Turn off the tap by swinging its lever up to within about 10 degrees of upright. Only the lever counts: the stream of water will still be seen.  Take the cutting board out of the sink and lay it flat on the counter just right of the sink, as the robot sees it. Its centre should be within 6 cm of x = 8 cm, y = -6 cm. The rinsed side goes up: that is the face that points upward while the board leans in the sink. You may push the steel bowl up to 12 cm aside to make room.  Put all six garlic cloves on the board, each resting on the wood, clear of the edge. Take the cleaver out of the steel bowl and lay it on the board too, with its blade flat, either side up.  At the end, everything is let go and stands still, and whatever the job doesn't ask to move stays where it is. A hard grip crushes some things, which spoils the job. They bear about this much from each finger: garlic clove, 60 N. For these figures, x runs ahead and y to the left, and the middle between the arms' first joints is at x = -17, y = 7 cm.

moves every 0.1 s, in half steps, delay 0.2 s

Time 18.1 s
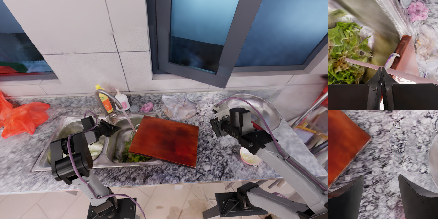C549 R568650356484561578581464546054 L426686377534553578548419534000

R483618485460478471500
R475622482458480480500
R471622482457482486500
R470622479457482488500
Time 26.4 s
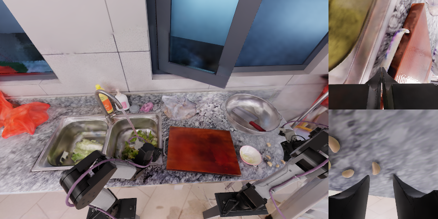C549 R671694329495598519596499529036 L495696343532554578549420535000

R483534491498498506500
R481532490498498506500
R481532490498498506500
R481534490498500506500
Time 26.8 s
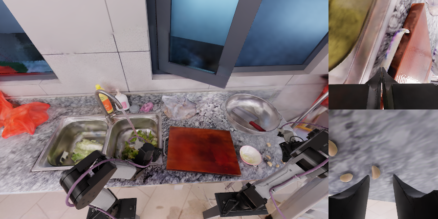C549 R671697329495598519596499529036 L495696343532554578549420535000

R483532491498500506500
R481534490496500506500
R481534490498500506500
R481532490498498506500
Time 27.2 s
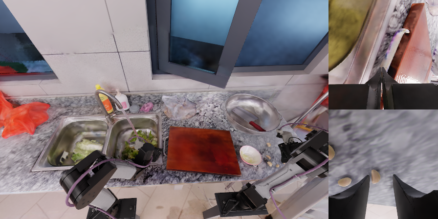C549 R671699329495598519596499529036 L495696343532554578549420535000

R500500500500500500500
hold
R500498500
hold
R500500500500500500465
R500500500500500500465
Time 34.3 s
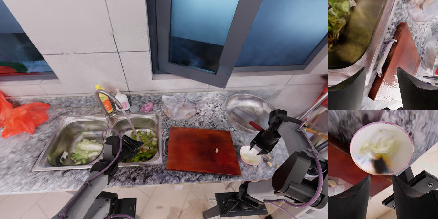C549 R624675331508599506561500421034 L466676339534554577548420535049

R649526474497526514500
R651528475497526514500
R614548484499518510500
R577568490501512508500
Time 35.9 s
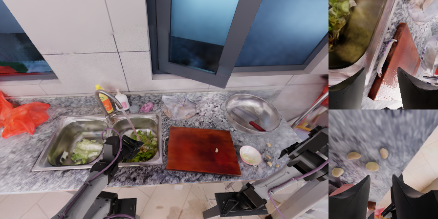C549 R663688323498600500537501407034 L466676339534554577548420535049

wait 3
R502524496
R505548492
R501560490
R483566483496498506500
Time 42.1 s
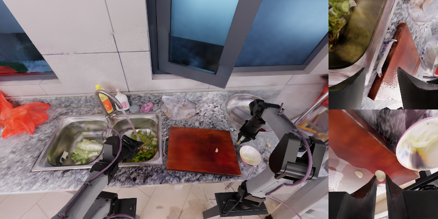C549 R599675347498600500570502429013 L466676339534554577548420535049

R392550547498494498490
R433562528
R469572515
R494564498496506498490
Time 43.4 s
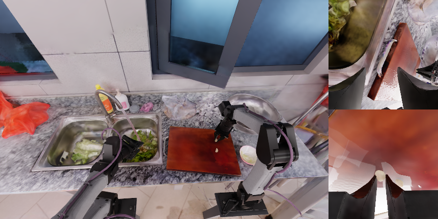C549 R580690355498600500574502433013 L466676339534554577548420535049

R500504496
hold
hold
hold
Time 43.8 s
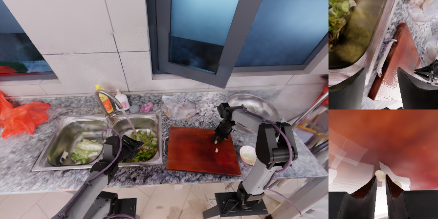C549 R580692354499600499574500433013 L466676339534554577548420535049

R500500500500500500517
R500500500500500500517
R500500500500500500514
hold
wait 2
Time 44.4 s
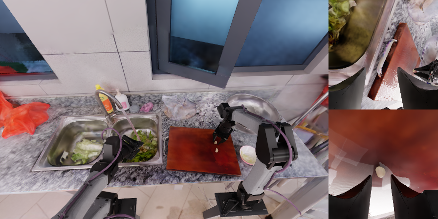C549 R580692354499600499574500433029 L466676339534554577548420535049

hold
R506460499502498498500
R514418499
R564404505516488495515
R610404525539478493515
R651420513543468488509
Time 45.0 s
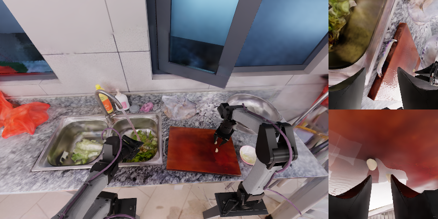C549 R581687351500600494575496434035 L466676339534554577548420535049

R665440496540460483500
R664464480532454481500
R662476478530450478500
R656484477530446480500
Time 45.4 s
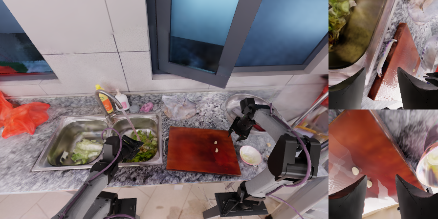C549 R607677354506598518580506441044 L466676339534554577548420535049

R652490479530444482500
R646500480532442483500
R642506486534442483500
R636516487533442485500
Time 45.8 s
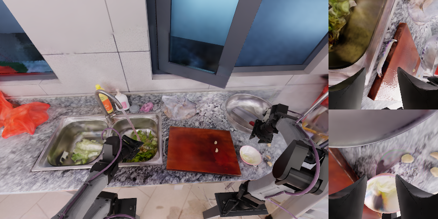C549 R633677351512594532588504453044 L466676339534554577548420535049

R633528493531442487500
R594548506525448490500
R560552527523458492500
R525522532519468494500
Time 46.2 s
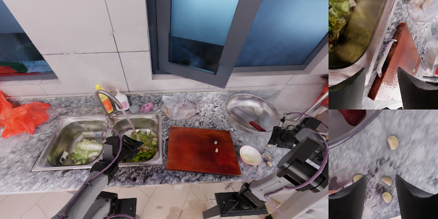C549 R660684345512587548596502472044 L466676339534554577548420535049

R502504520512478499500
R499490512510486499500
R501488510510490499500
R501488508508494499500
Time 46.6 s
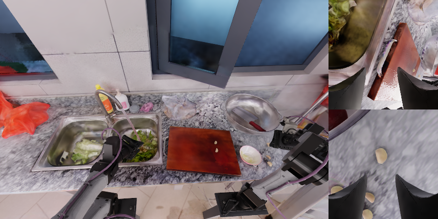C549 R662688349508584553599501483044 L466676339534554577548420535049

R501490506508494501500
R502492504506496501500
R502492502
R504494502
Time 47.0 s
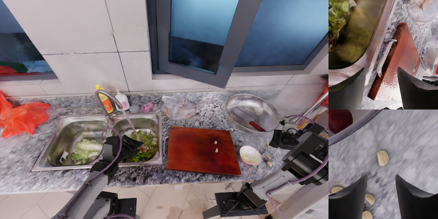C549 R662688349506583556599502486044 L466676339534554577548420535049

R504494502
R504494500
R504494500
R504496500
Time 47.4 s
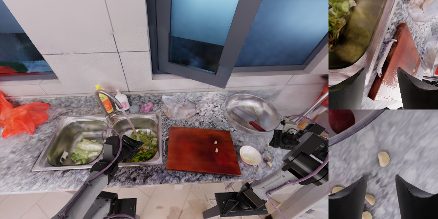C549 R662688350506582556599502487044 L466676339534554577548420535049

R502496502
R502496502
R502496500
R502496500
R502496502
R502496502
R502496500
R502496500
R502496500
R502496500
R502496500
R502496500
R505520510
R508542521
R504560518
R491578509491502509500
R482574504491500511500
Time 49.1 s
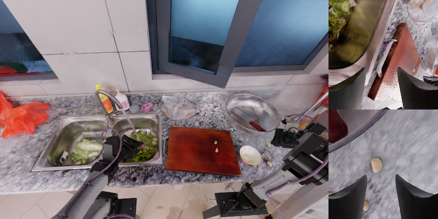C549 R666688353511579560599497486044 L466676339534554577548420535049

R476566502491500511500
R472556496491500513500
R471552491491502513500
R471546489491502513500
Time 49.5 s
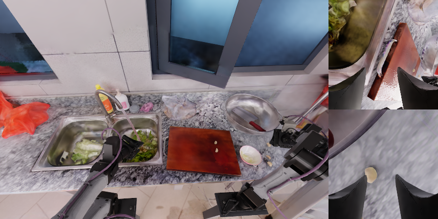C549 R668692355511579560599496487044 L466676339534554577548420535049

R471546488491500513500
R471544488491500513500
R471544489491500513500
R475538490491500511500
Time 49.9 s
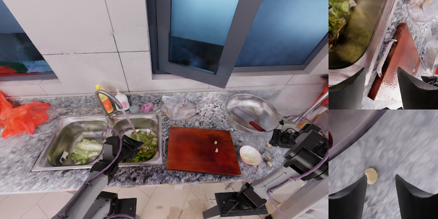C549 R667693355511580559599497486044 L466676339534554577548420535049

R484522495496500506500
R494508496
R498504498
R498504498
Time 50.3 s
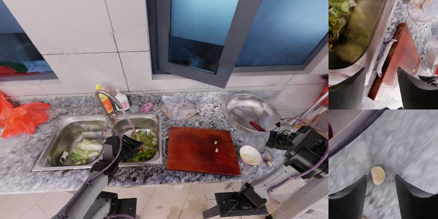C549 R664698354507582557599501486044 L466676339534554577548420535049

R498504498
R498504498
R498502498
R496502498498500502460
R498500498498500502460
R496500498498500502477
R498500500500500502484
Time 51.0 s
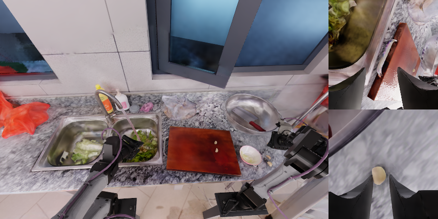C549 R664698354508582557599500486018 L466676339534554577548420535049

R496500500500500502483
R496500500500500502484
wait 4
R495460486
R492420471
R476386472
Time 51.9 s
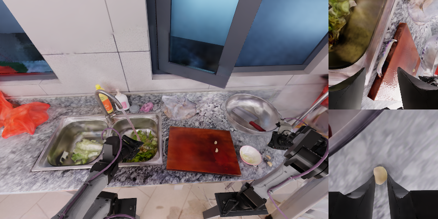C549 R664698353507582556599501486018 L466676339534554577548420535049

R475358490509500487490
R445366511512500481490
R408394522507502483490
R369434525501504490490
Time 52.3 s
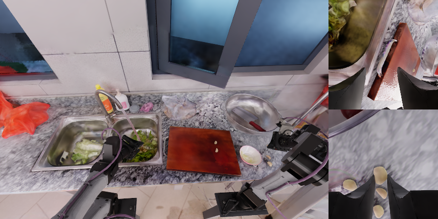C549 R654684347503585553599505486018 L466676339534554577548420535049

R360460516496510498490
R364470519496516498490
R368472523496518498490
R369478529496520498490
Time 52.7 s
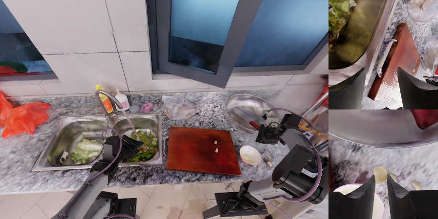C549 R628678352503586551600502491018 L466676339534554577548420535049

R373484531498522498490
R375492536498524496490
R378498540498526496490
R382506548498526498490
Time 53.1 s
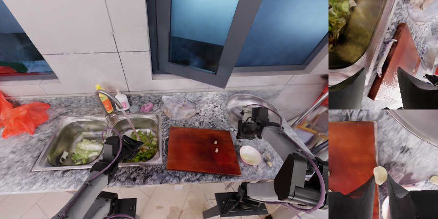C549 R604679357502588547600502491018 L466676339534554577548420535049

R385502558502526498490
R425508556510522497490
R464522547514520499490
R497520536512518499490
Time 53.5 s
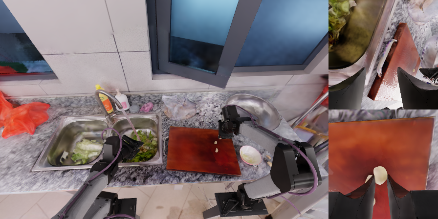C549 R580687361505592539599500487018 L466676339534554577548420535049

R507520517506512497490
R505508508504506496490
R505494510506504497490
R505494510
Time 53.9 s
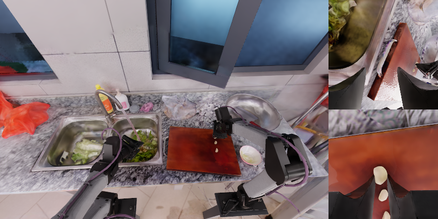C549 R579691364508590542598501480018 L466676339534554577548420535049

R505494508
R505494508
R505494508
R505494508
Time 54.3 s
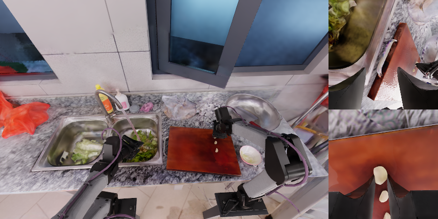C549 R579691365508590543598501480018 L466676339534554577548420535049

R503494506
R501494506
R499494506
R499494506
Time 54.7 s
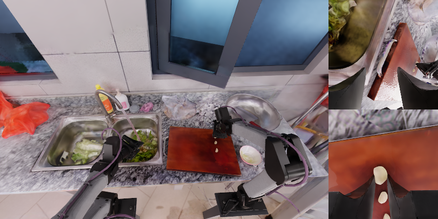C549 R580691365510590543598500479018 L466676339534554577548420535049

R498494504
R498494504
R498494504
R498494504
R498494504
R498496504
R498494504
R498496504
R498494504
R498494504
R500496504
R500496504
R500496504
R500496504
R500496504
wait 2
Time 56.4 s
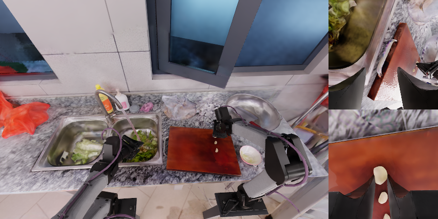C549 R580690365510589544598500479018 L466676339534554577548420535049

hold
R500500500500498500520
R500500500500498500520
R500500500500500500517
hold
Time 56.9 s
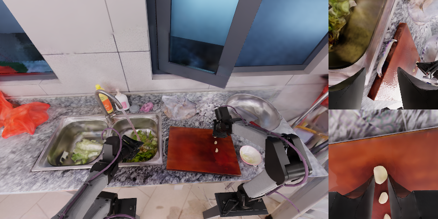C549 R580690366510589544598500479037 L466676339534554577548420535049

hold
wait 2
R504462496
R508424495498498500500
R544410476498496502507
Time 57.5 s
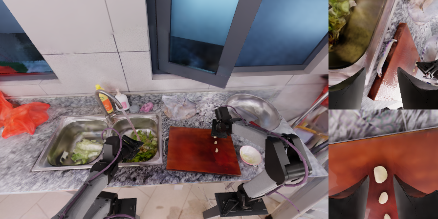C549 R580690365510590543598499479037 L466676339534554577548420535049

R577414464500492504507
R609442441494490503500
R614462431490484503500
R613472425488478503500
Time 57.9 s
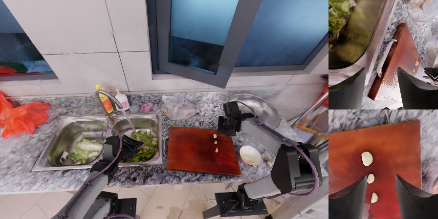C549 R591676359510591540598499478044 L466676339534554577548420535049

R611480421486474503500
R609486421486472503500
R611488425488472505500
R610492431492470503500
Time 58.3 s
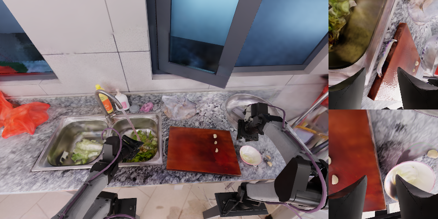C549 R612673346508595531598499480044 L466676339534554577548420535049

R612500433492470503500
R610520431490468505500
R610534431488470505500
R606546433487470507500
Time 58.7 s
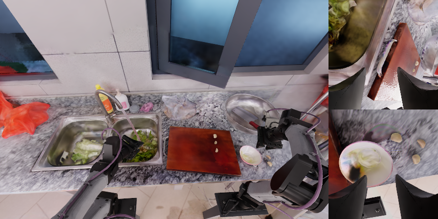C549 R633672333505596526599498486044 L466676339534554577548420535049

R602550436488470505500
R564568457492474505500
R528582478498480504500
R499564490499486506500
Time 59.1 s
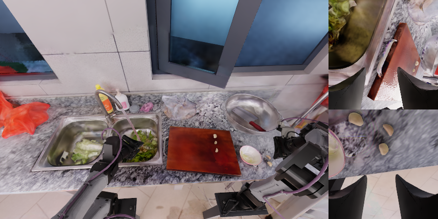C549 R652679322502598519600499494044 L466676339534554577548420535049

R475550484495492514500
R475532486497496514500
R477526488497498512500
R477526490497498512500
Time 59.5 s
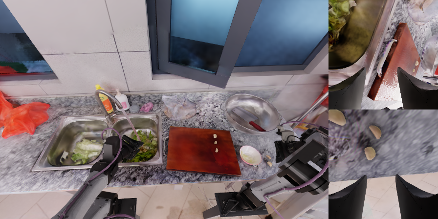C549 R654684323504598520600496500044 L466676339534554577548420535049

R477526488497498512500
R483522491497500510500
R489514493499500508500
R494506496
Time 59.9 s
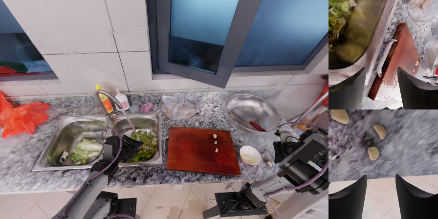C549 R652686322501598519600499501044 L466676339534554577548420535049

R496502498
hold
hold
R491524507
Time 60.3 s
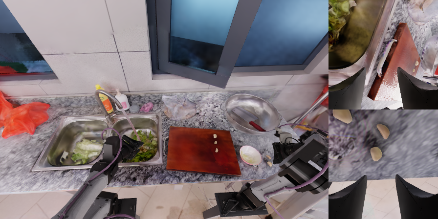C549 R651687322499598520600501501044 L466676339534554577548420535049

R485546517
R487556515
R487552513
R493538509
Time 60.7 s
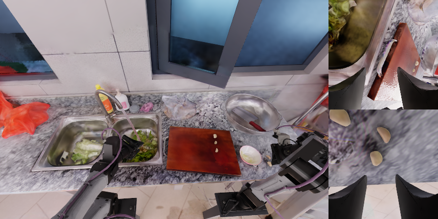C549 R650693322498598519600502501044 L466676339534554577548420535049

R495528508
R495514508
R497504508
R499500510
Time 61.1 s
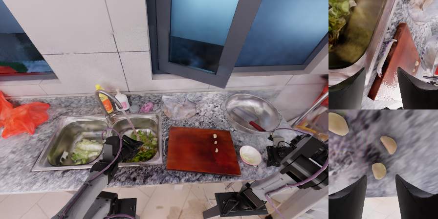C549 R650699322497598519600502501044 L466676339534554577548420535049

R499498510
R499498510
R501498510
R501498506
R502498502
